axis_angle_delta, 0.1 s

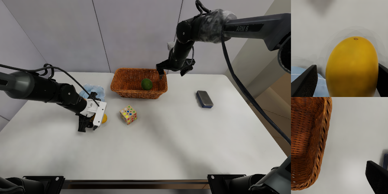R 428 -146 155, 29 0 -96, 19 -98 6, 99. L 274 197 32, 26 -12 -96, -96 11 -27, 74. Camera 0 -10 483, 66 -3 -75, -1 -100 2

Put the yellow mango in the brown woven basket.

right position: -0.5 0.0 -0.2; rotation: 0.53 0.65 0.54 1.2; gripper: 9.9
left position: -0.5 0.2 -0.2; rotation: 0.05 0.99 -0.11 0.6; gripper: 6.6
